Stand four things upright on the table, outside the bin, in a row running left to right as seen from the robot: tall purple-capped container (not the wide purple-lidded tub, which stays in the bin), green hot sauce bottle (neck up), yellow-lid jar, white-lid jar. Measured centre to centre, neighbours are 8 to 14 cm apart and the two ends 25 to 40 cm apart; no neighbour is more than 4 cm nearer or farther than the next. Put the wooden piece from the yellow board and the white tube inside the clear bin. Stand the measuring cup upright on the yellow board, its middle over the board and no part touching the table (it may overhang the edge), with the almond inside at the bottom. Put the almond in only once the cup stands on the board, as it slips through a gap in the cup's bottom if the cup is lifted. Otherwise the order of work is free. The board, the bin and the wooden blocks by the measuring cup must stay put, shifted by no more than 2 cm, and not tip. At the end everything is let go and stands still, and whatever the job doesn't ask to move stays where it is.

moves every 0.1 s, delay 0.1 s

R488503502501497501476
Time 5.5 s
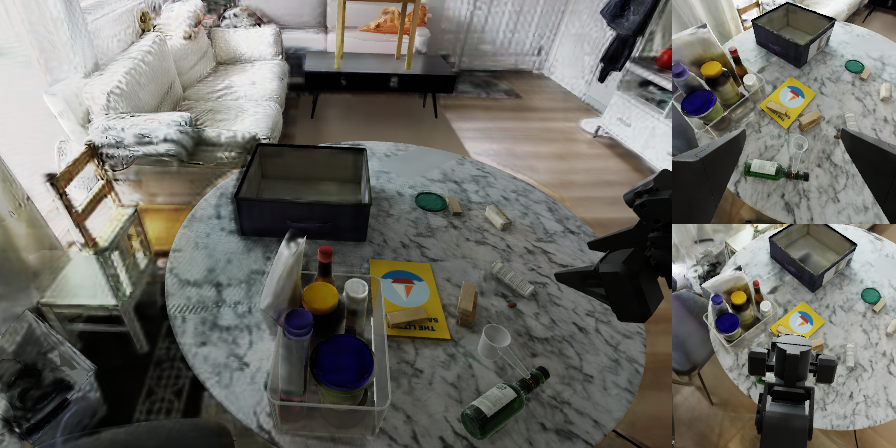C539 R572578334452566558576499565087

R475506504501493502477
R458511506503488504491
R447514506504484506510
R440516507506482507500
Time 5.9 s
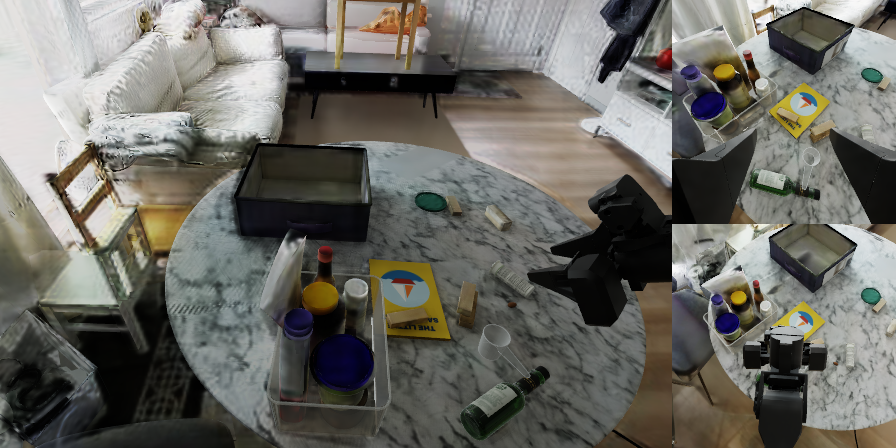C539 R561582336443562553569501573065

R439515508506482508500
R439516508506484508500
R438516507505485508500
R438515507506485508500
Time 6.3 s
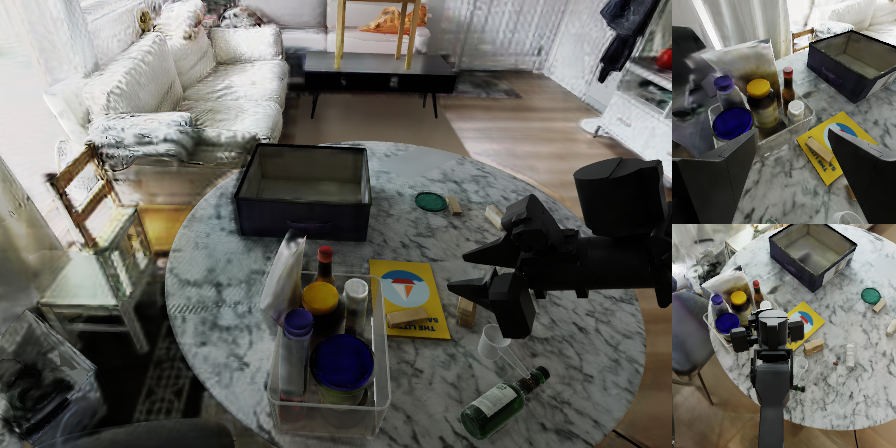C539 R536590339425552541549502587064

R438514508506485508500
R440514507506486508500
R443516508505488508500
R458515507504492505500
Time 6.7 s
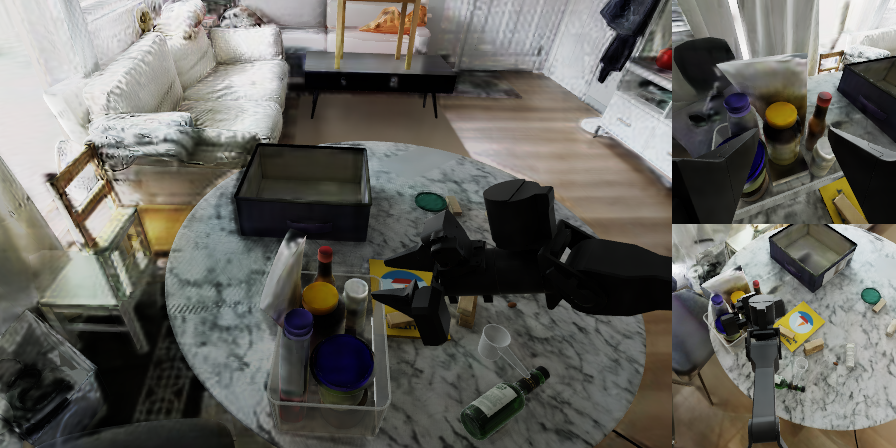C539 R511597342413540529531500595064

R470515506502495503500
R485508504
R495502502
hold
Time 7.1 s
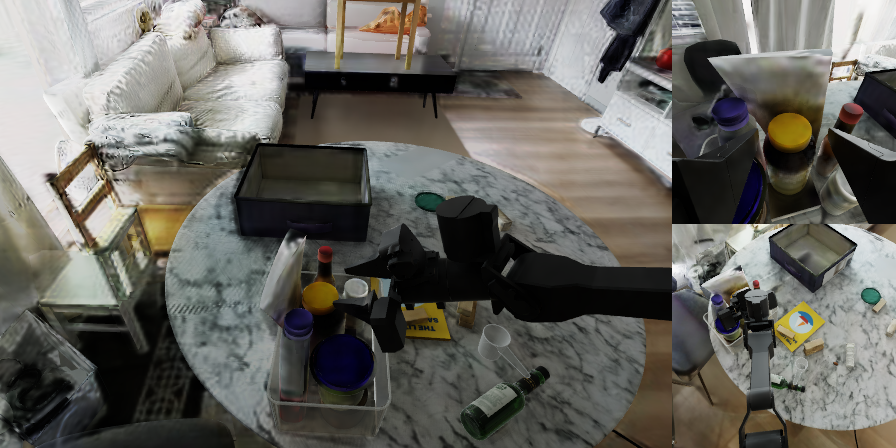C539 R501603343410536524525499597064

R500498500
hold
R495504502
R489509503
R484513504
R481517504
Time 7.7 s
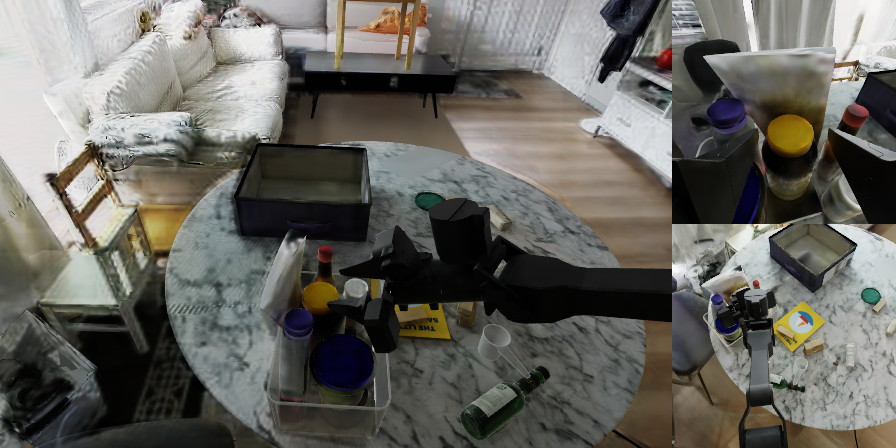C539 R498605344410536523524499597064

R483515505
R486512503
R493505502
R497501501
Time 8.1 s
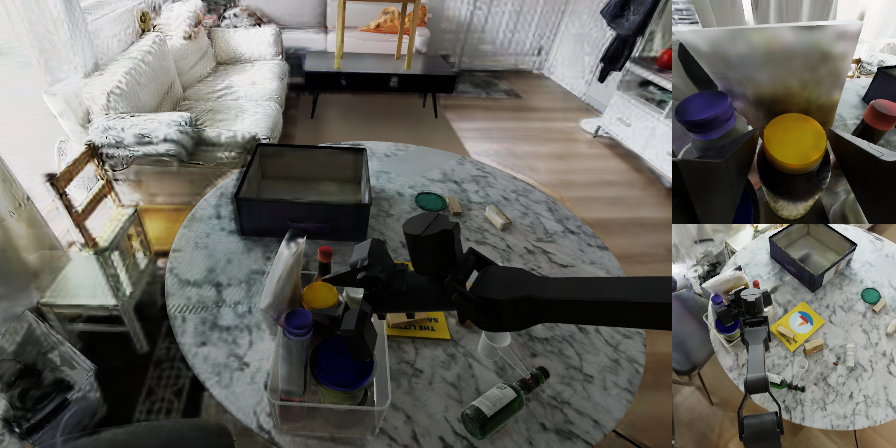C539 R492611345410536523525498597064

hold
hold
hold
hold
R500500501500500500473
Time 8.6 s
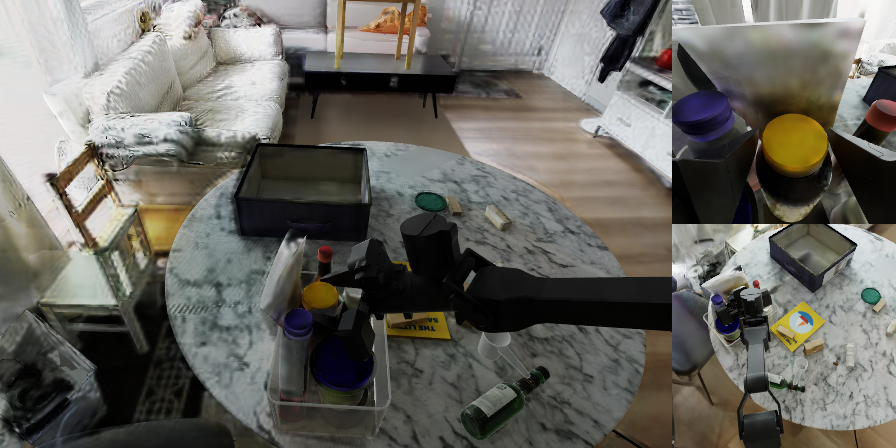C539 R492611345410536524525498597064

R501500501500500500473
R500499500500500500484
R500499500500500500487
R500498500500500500487
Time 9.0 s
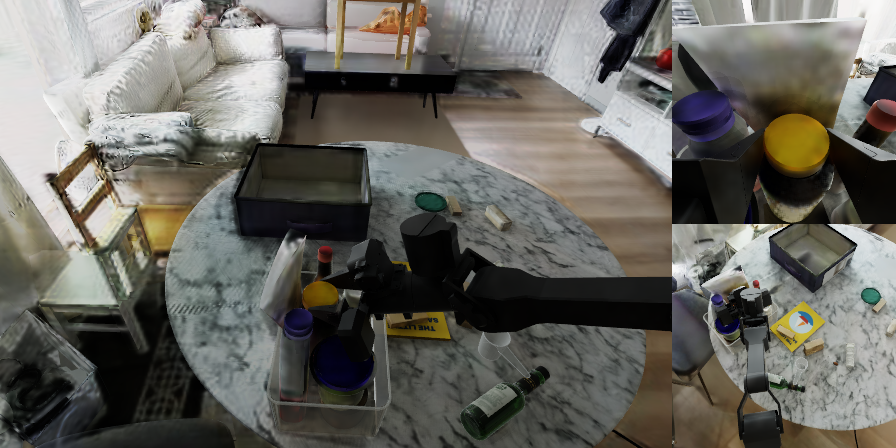C539 R492611345410536523524499597050

R501499501500500500487
R504487501
R507475502501500501490
R509461505501501499490
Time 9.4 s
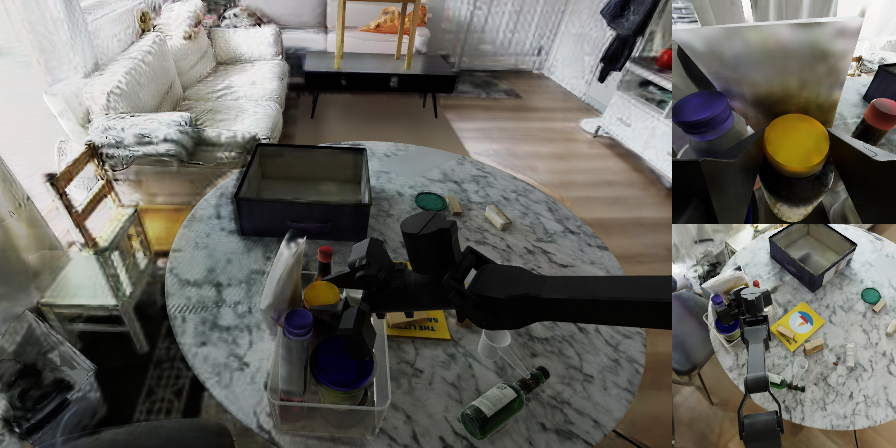C539 R493610346411538523525500597050

R507451505501500498490
R505450504500500497490
R504455504500500497490
R509469504500501498490
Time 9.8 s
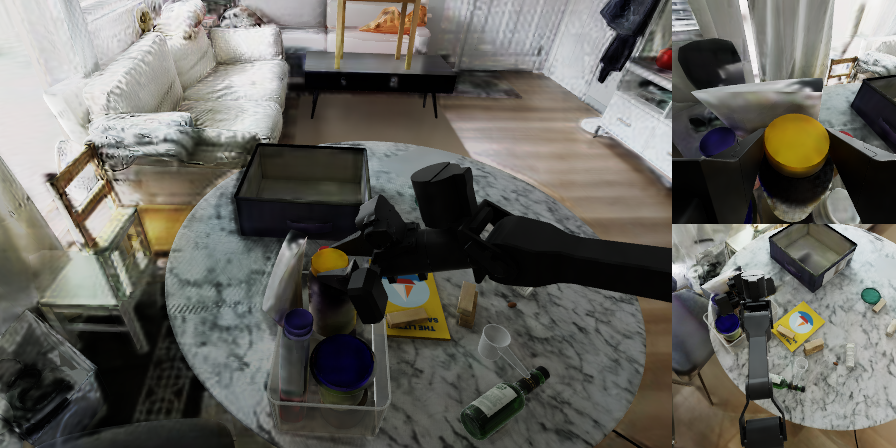C539 R495594348412542524526499597050

R514478504500502500490
R531485507500507501490
R546485510500510501490
R559488512500513501490
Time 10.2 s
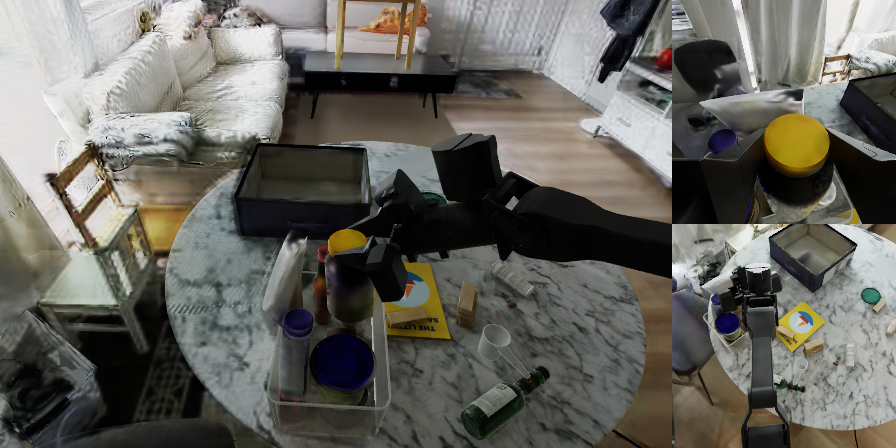C539 R503588351415544528531499595050

R565490514501515501490
R567495513501516501490
R567499513500516501490
R566509514500516501490
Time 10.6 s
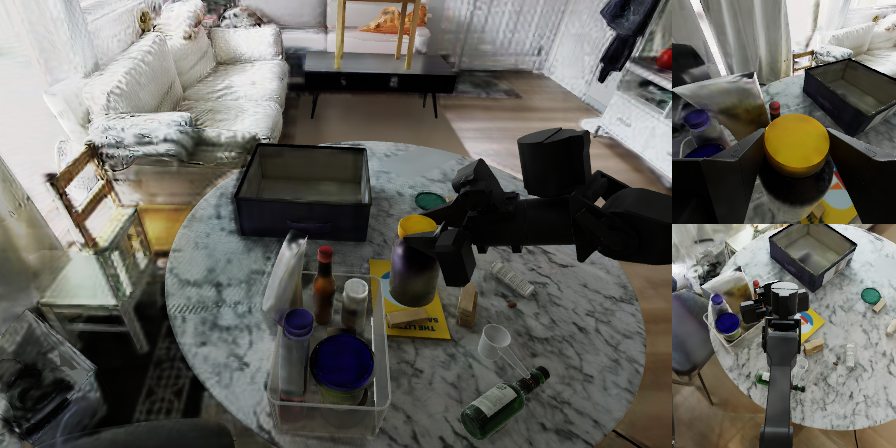C539 R530585357423544546550498586050

R564518514500516501490
R562525513501517501490
R561527512501517501490
R562526513502518501490
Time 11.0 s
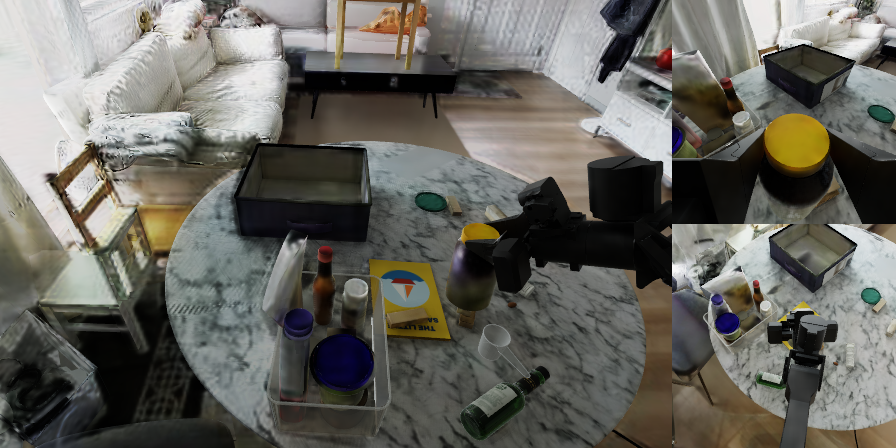C539 R556593362435543562569498573050

R563523512502519502490
R564518512502521502490
R563516511502521502490
R564515511503521502490
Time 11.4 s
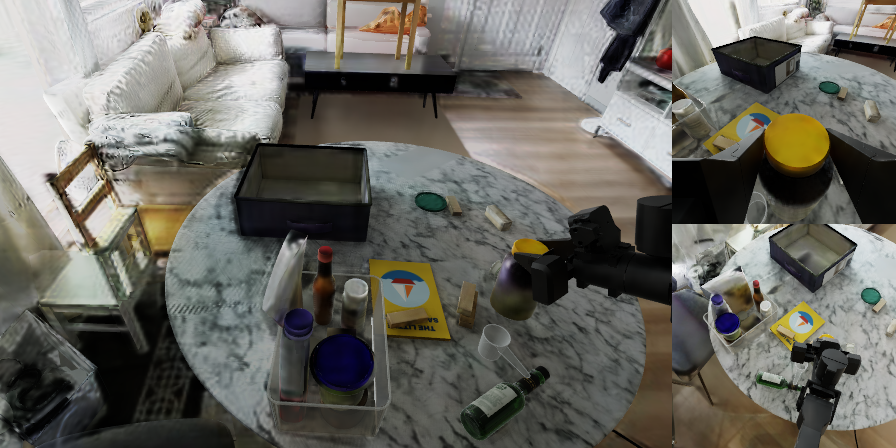C539 R581603366454542578586498551050

R566516511503522502490
R560515509503520501490
R552514508503518501490
R533511506502511501490
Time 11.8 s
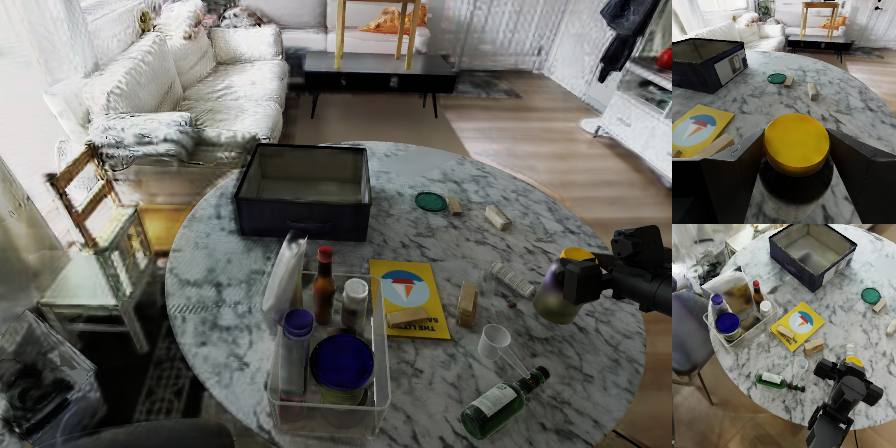C539 R606610370478539590597498525050

R520510504501507501490
R508503502501503501490
R502499501
R499496501
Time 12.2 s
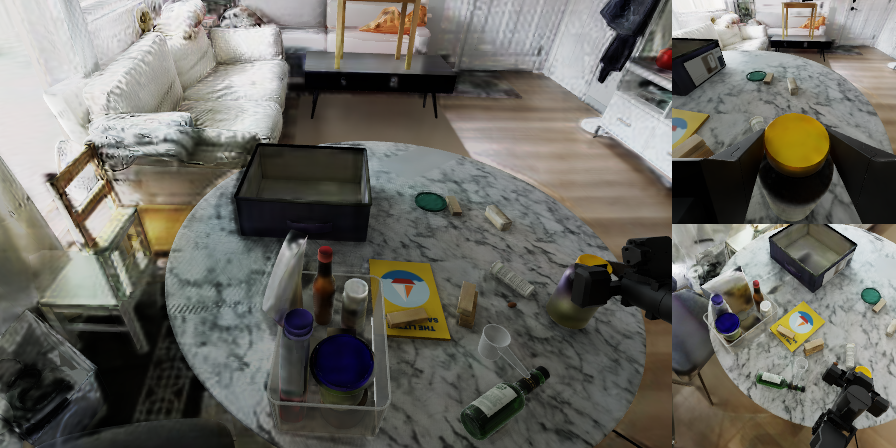C539 R614615371486538591599498516050

R499496501
R499496501
R499497501
R500497501
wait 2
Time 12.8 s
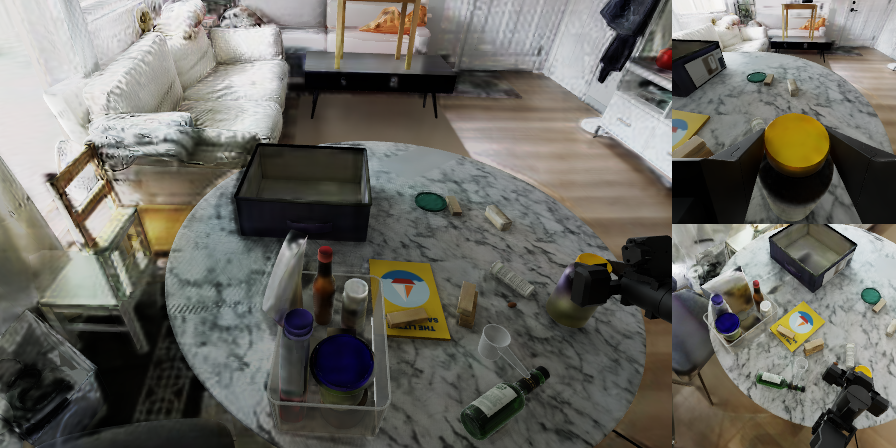C539 R613614371486537592599498516050

hold
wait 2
R500506500
R501513500
R500516499
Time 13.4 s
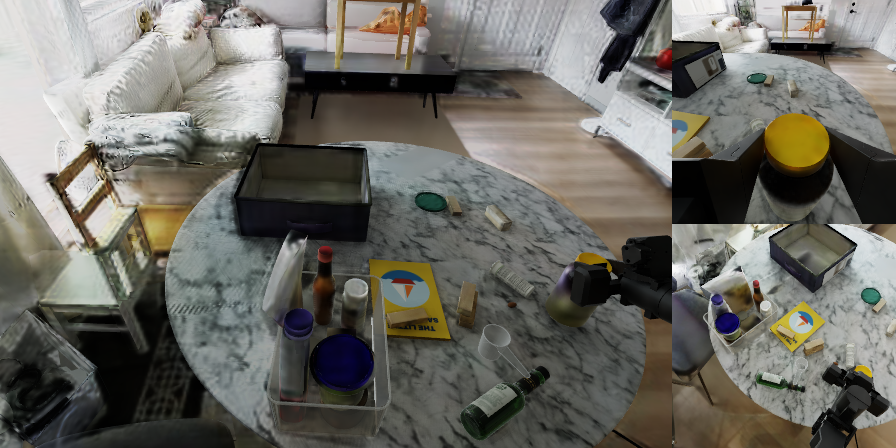C539 R613615371486537592599498516050

R500517498498500500490
R500509499
R500504500
R500503500
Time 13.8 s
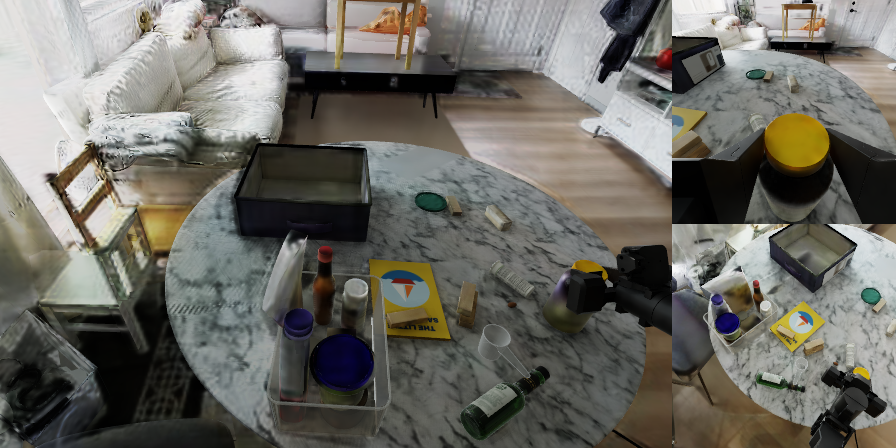C539 R613618371486537592599498516050

R500503499
R500503499
R500503499
R500503499
R500503499
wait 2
R500502499
hold
R500501500500500500518
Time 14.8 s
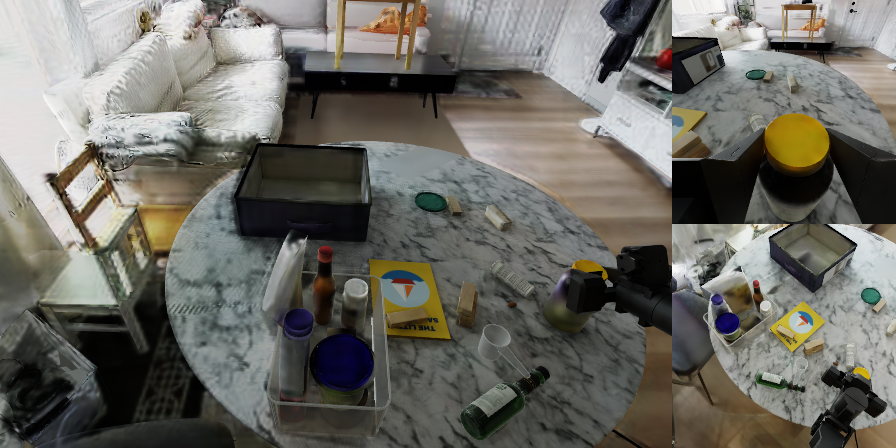C539 R613618371486537592599498516050

R500501500500500500518
R500500500500500500514
R500498500
R501491493
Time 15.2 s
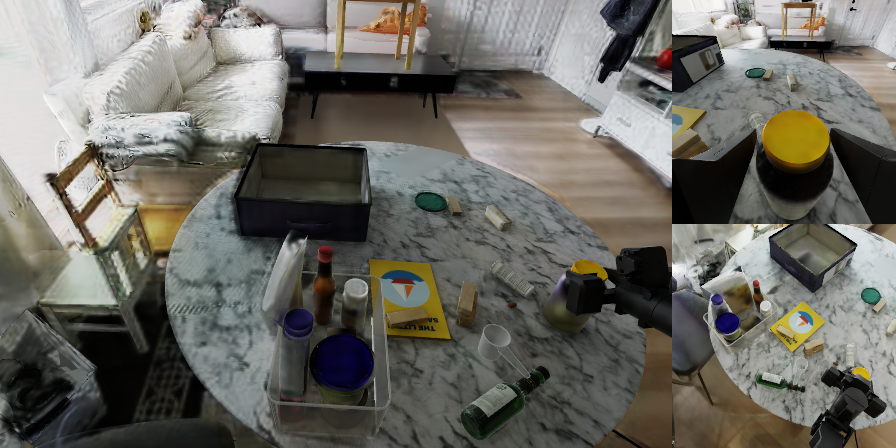C539 R614619371486537592599498516067

R503483486
R496484484499499500500
R490485486498498500500
R474488488496495500500
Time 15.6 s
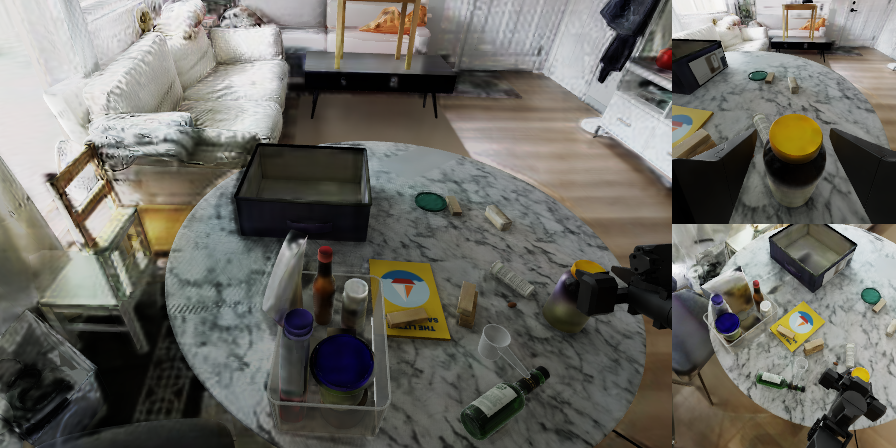C539 R613614366485538591599498517067

R462489489495494501500
R448492491493492500500
R439494492491491500500
R435496493490492499500
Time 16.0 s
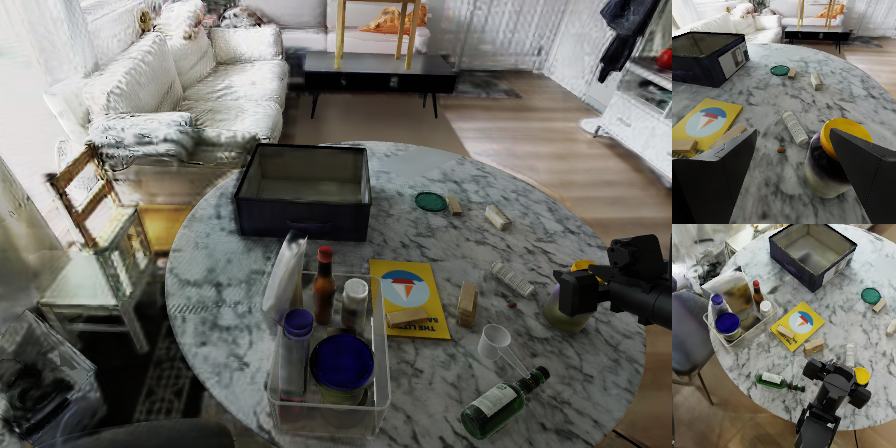C539 R596610362477545586597500526067

R434499494490493499500
R434499496491495497500
R435501497491496496500
R436499498492497496500
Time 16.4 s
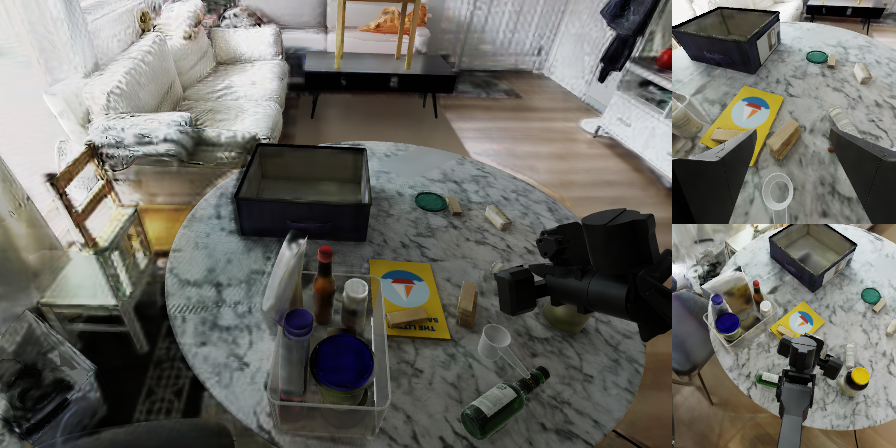C539 R570610360471557577594500535067

R436499499493496497500
R435497498496493498500
R435498497499491499500
R435498497500490499500
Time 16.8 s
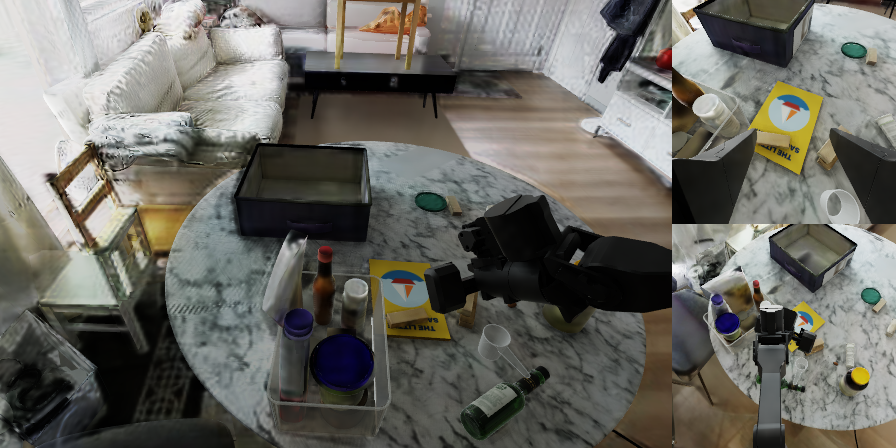C539 R544610359469564570591499541067

R435498498500490499500
R443500498500492499500
R450501499500493500500
R466505501499496500500
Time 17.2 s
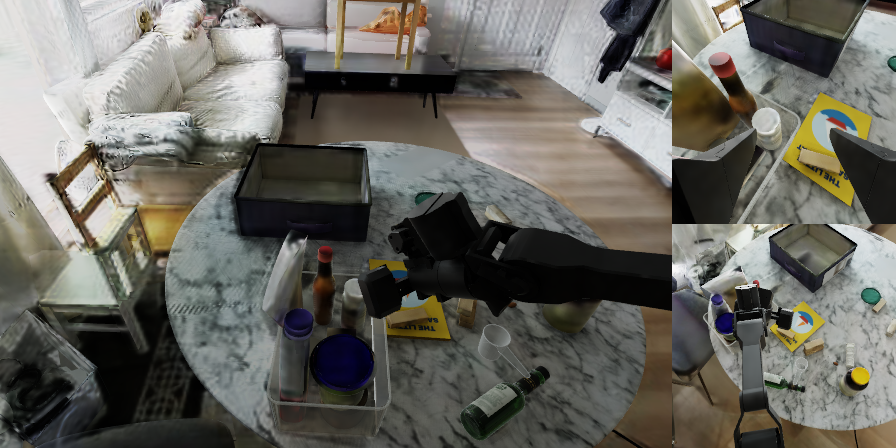C539 R520611358461565565585498552067

R479505502
R491503502
R497502501
hold
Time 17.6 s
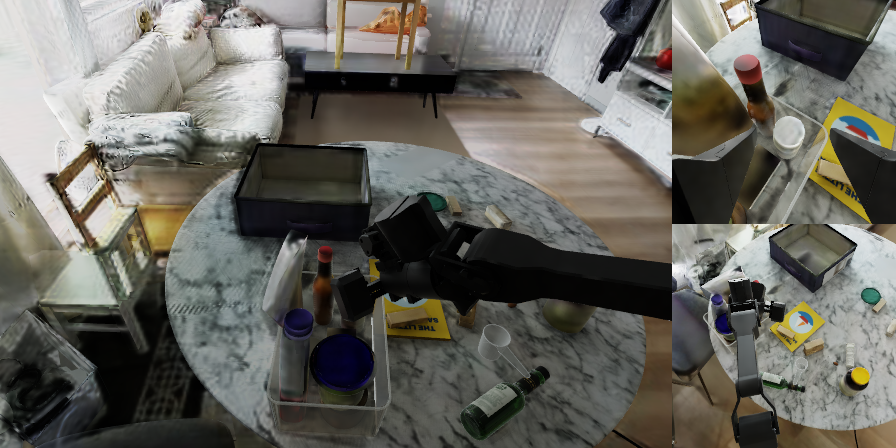C539 R512613358460566564584498555067

hold
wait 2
R498505503499503499482
R495511505497506499482
R494519509496507498493
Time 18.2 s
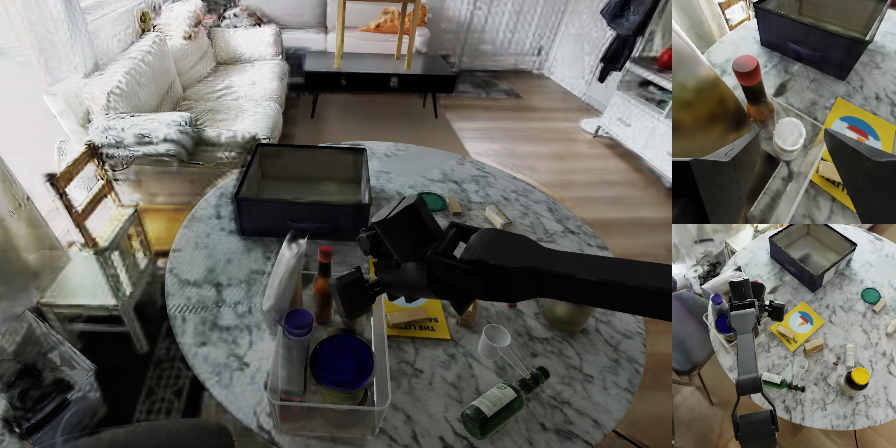C539 R512614359462566564585498553048

R493525510495507498509
R494522509497505499500
R496518508498503499500
R498508504
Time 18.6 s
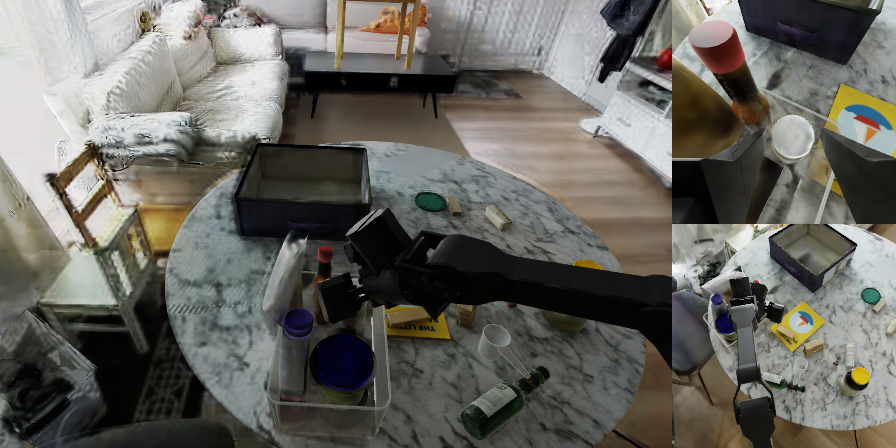C539 R509623362469571564589499545050

R500502502
hold
hold
hold
R499499500501500500476
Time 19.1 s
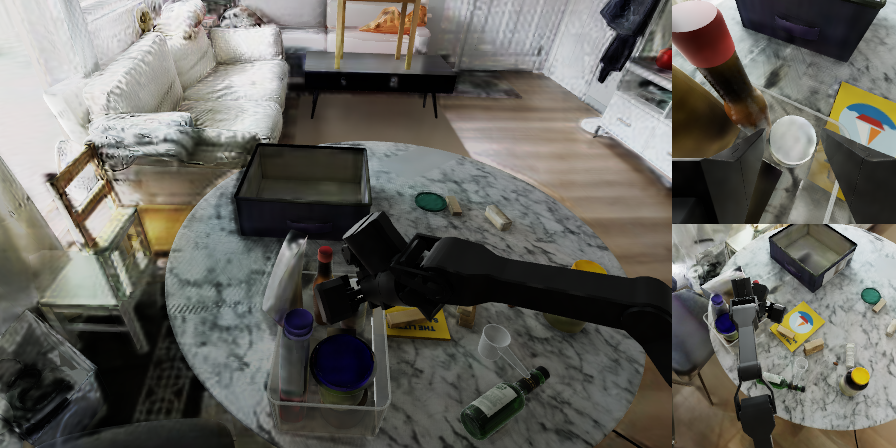C539 R509625363470571563590499544050

R500499499500500500476
R500499501500500501486
R500501500500500500488
R499489497500500500488
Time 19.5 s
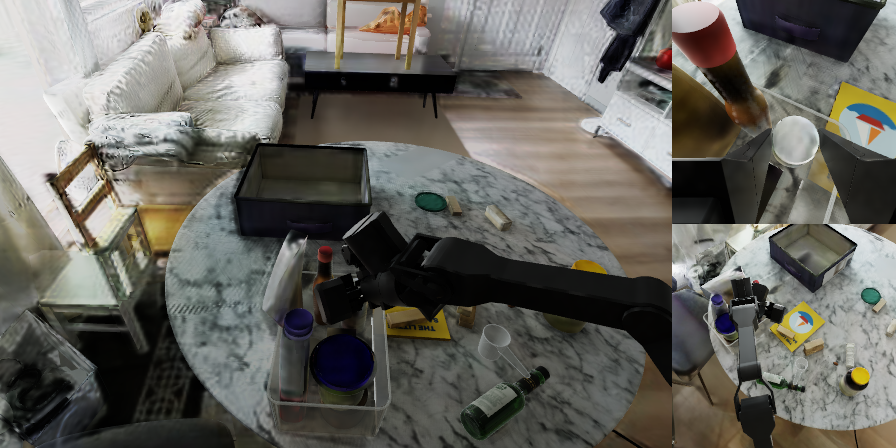C539 R509625363469571563590499545038

R498478495500500500488
R499465494502500501490
R501459493503500502490
R505455494505500503490
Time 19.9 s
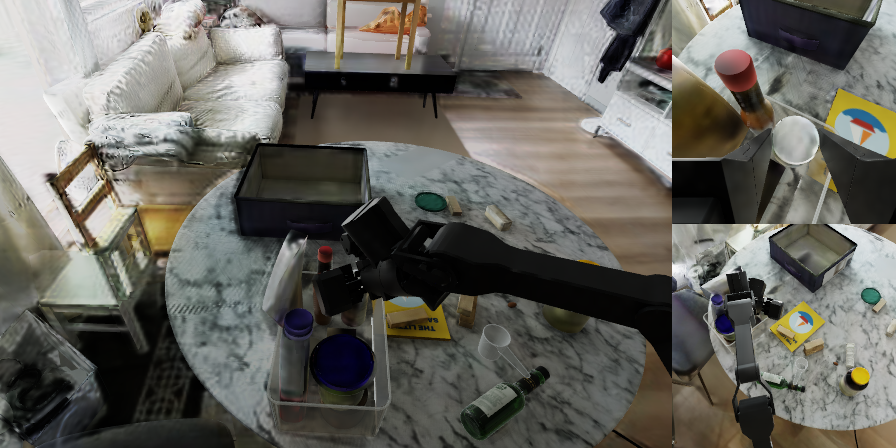C539 R509616361469570564589498545038

R507452495506501504490
R507461496505500502490
R507469498504500502490
R514481501502500500490
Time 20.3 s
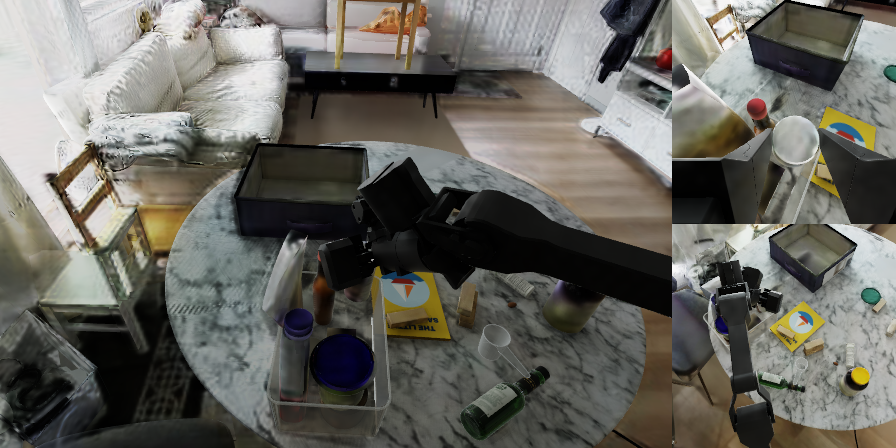C539 R510599359467565569589499545038

R521489504
R539492510499501498490
R553493514498501497490
R563494517498502497490
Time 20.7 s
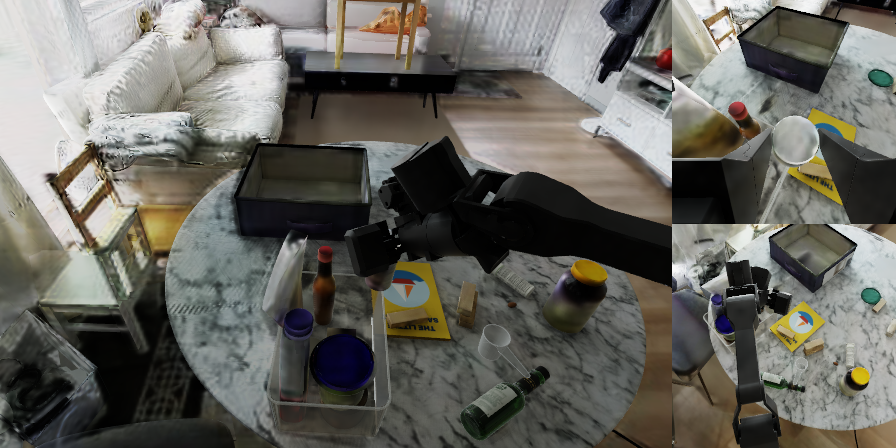C539 R522594362468565569590497544038

R566495517498503498490
R567497517498504498490
R566497517498504498490
R566497517498505499490
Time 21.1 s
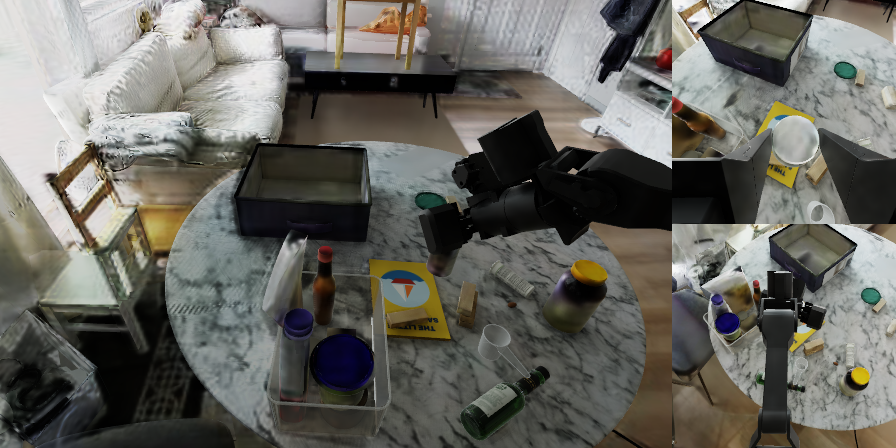C539 R548592369474569568592496540038

R567497517499506500490
R568497518500507500490
R567497518501508500490
R567498517502509500490
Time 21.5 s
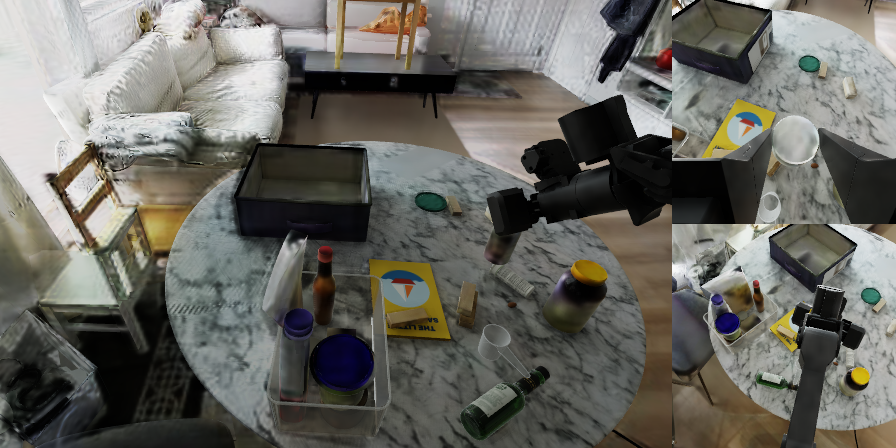C539 R575590376480570569595496532038

R567498517502509501490
R567501516502509501490
R567501515503509501490
R566509511503506499490
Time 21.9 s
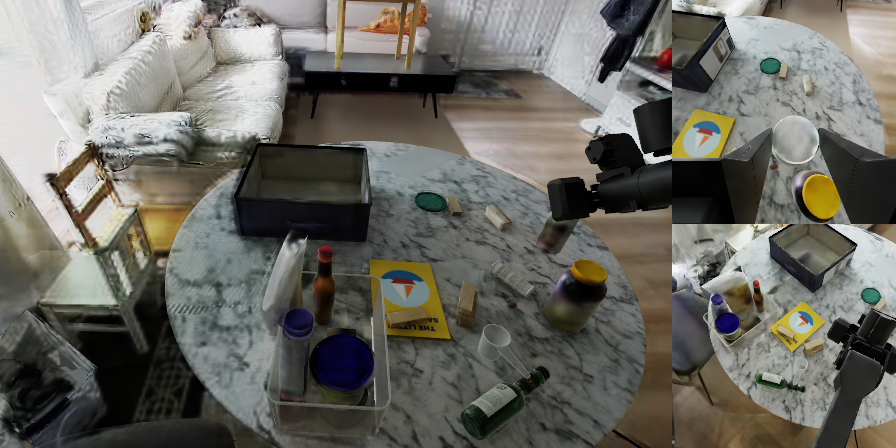C539 R602590383488568573598497519038

R564515507502503499490
R557530499498497499490
R550540492496492499490
R537551487495489499490
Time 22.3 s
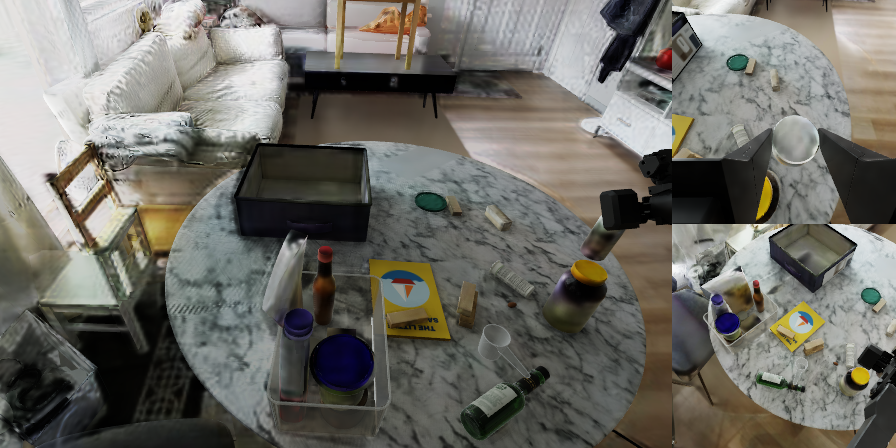C539 R627598384489568573598497517038

R527557487495488499490
R514549491496491500490
R507539495498495500490
R501518499
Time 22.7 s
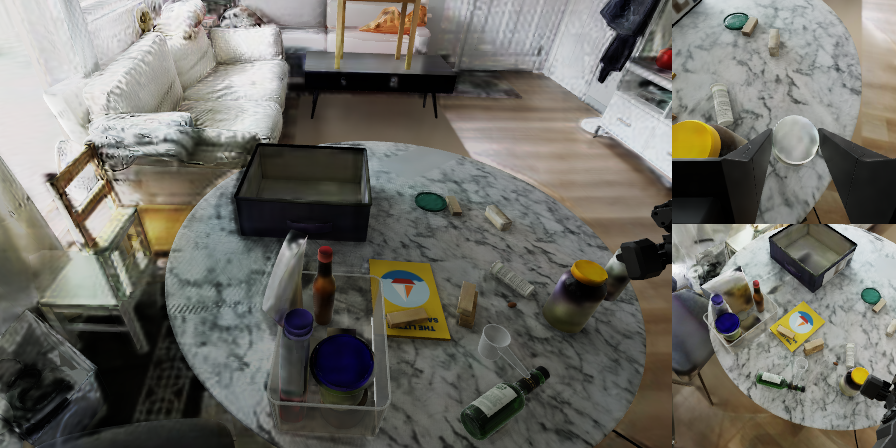C539 R637618379480572566595499531038

R500505500
hold
hold
hold
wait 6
